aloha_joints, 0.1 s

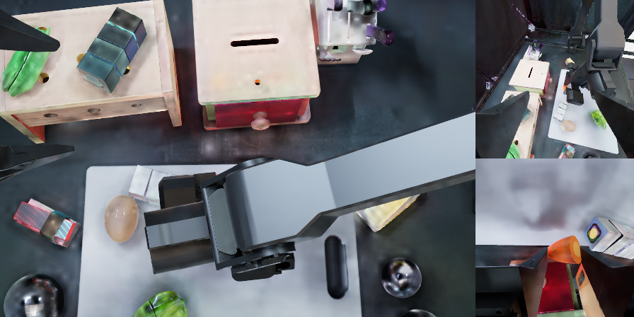R joints 19 107 75 -56 24 -85, 20 -33 57, 40 8 -91, -6 100 6, 37. L joints -1 55 74 -57 0 -1, 41 114 318, 12 -78 -61, -99 -16 1, 86. Camera -119 -21 700, 26 -2 -97, -5 -100 1
[-0.009, 0.966, 1.294, -0.986, -0.005, -0.014, 1.00, 0.331, 1.872, 1.302, -0.979, 0.419, -1.476, 0.43]

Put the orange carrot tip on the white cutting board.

[-0.009, 0.966, 1.294, -0.986, -0.005, -0.014, 1.00, 0.393, 1.852, 1.216, -0.913, 0.418, -1.480, 0.00]
